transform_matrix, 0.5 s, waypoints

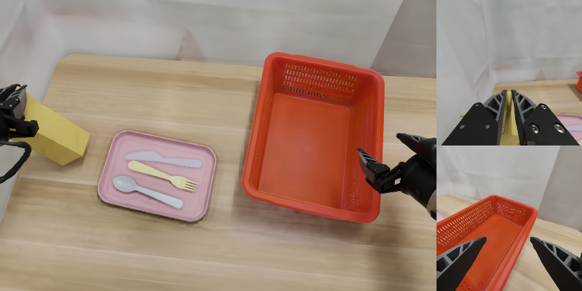R 382 -259 151, 78 31 -54, 37 -93 0, 82. L 441 375 245, 88 -14 -45, -17 -99 -1, 9. Camera 95 39 802, 41 0 -91, 0 -100 0
right matrix: 0.502 0.367 0.783 0.382 0.196 -0.930 0.310 -0.259 0.842 -0.002 -0.539 0.151; gripper: 0.082
left matrix: 0.440 -0.166 0.882 0.441 -0.081 -0.986 -0.145 0.375 0.894 -0.008 -0.448 0.245; gripper: 0.009

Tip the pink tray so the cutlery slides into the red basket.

right matrix: 0.361 0.563 0.744 0.430 0.279 -0.826 0.489 -0.133 0.890 0.031 -0.455 0.163
left matrix: 0.439 -0.167 0.883 0.441 -0.083 -0.986 -0.145 0.375 0.894 -0.010 -0.447 0.245; gripper: 0.000
